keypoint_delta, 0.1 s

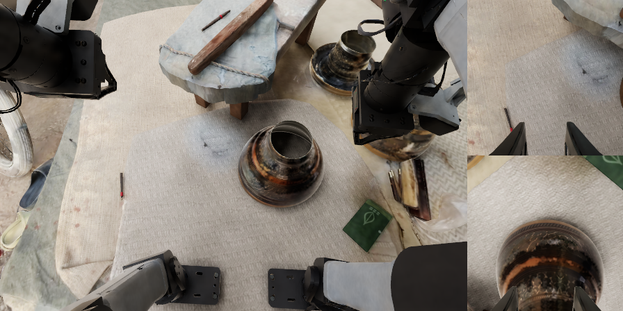R 214 352 217, 9 100 1, -19 2 -98, 37. L -199 244 236, 2 87 48, 100 1 -7, 28. Camera 579, -3 90 44, 100 3 0

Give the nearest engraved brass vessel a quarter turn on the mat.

R497506499488503495488497486 L500500500500500500500500500
